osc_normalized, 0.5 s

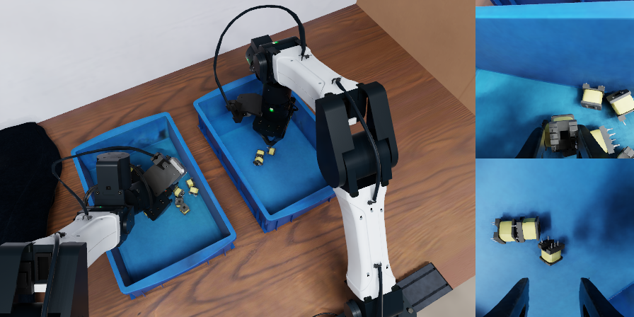R 426 -304 76, 0 0 -100, 66 -75 0, 30. L 438 -52 50, 39 -68 -62, -92 -29 -27, 21. Camera -16 12 834, 47 -24 -85, -46 -89 0

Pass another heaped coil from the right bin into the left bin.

[-0.007, 0.001, -0.171, 0.012, 0.016, 0.003, 0.34, 0.000, 0.000, 0.012, 0.000, -0.013, 0.000, 0.31]
